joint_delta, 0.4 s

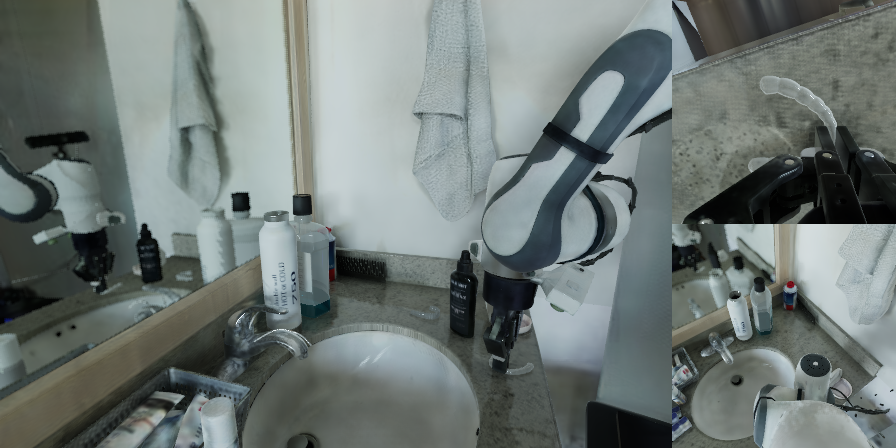R joints -58 -12 39 -164 16 154 -28, 330 -141 16, 0 0 -100, 14 99 0, 8. Camera 264 448 402, 54 -81 -25, -84 -55 -3

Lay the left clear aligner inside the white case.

R542405458514538391470492
